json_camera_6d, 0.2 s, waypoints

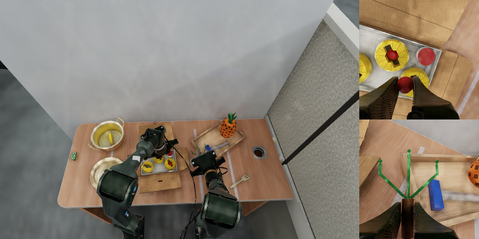R 117 193 1006, -12 -28 95, 90 -43 -2, 14. L -78 163 986, 9 44 89, 89 -44 13, 18. Camera 1001, 0 -56 -83
{"right": {"position": [0.117, 0.193, 1.006], "rotation": [-0.412, -0.859, -0.304, 0.904, -0.428, -0.016], "gripper": 0.014}, "left": {"position": [-0.078, 0.163, 0.986], "rotation": [-0.454, -0.780, 0.430, 0.886, -0.445, 0.130], "gripper": 0.018}}

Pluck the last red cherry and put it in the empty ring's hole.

{"right": {"position": [0.117, 0.193, 1.006], "rotation": [-0.412, -0.860, -0.303, 0.904, -0.428, -0.015], "gripper": 0.009}, "left": {"position": [-0.110, 0.187, 0.989], "rotation": [-0.424, -0.782, 0.458, 0.903, -0.402, 0.149], "gripper": 0.015}}
